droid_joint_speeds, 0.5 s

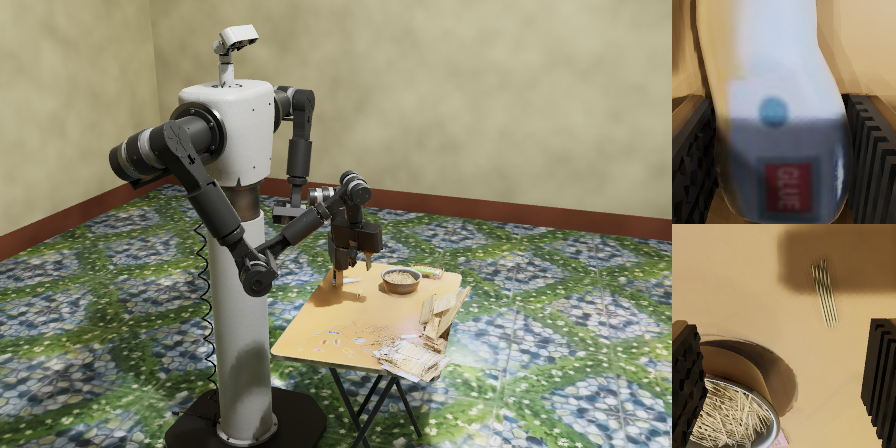R joints -65 103 61 -97 14 114 137, 415 -8 131, 4 26 -97, -99 16 0, 43. L joints -89 -104 153 -108 8 119 -90, 306 99 14, 0 -1 -100, 50 -87 1, 32. Camera 938 -1681 895, -32 88 -34, 94 34 0

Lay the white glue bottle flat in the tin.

[0.00, 0.00, 0.00, 0.00, 0.00, 0.00, 0.00, 0.45, -0.21, 0.05, -0.21, -0.11, -0.20, 0.16, 0.22, 0.68]
